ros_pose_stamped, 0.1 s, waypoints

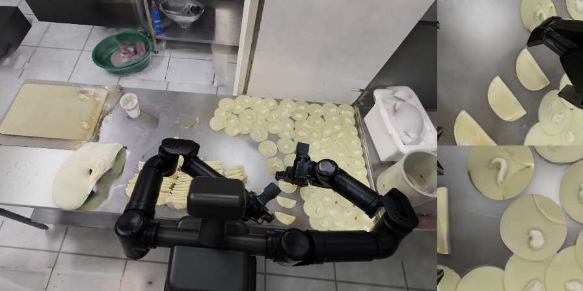R 321 -314 28, 10 -2 -99, -19 -98 0, 97. L 203 -197 31, 35 -41 -84, -75 -66 1, 100. Camera -118 -15 1148, 47 2 -88, 8 -100 2
right_pose: {position: {x: 0.3208, y: -0.3138, z: 0.0276}, orientation: {x: 0.994, y: -0.096, z: 0.051, w: 0.007}}
right_gripper: {position: 0.0974}
left_pose: {position: {x: 0.2026, y: -0.1972, z: 0.0311}, orientation: {x: 0.876, y: -0.392, z: 0.255, w: 0.119}}
left_gripper: {position: 0.0998}

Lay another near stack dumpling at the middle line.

right_pose: {position: {x: 0.3221, y: -0.3132, z: 0.0373}, orientation: {x: 0.994, y: -0.094, z: 0.052, w: 0.007}}
right_gripper: {position: 0.0986}
left_pose: {position: {x: 0.2046, y: -0.1979, z: 0.0402}, orientation: {x: 0.874, y: -0.395, z: 0.257, w: 0.120}}
left_gripper: {position: 0.0999}
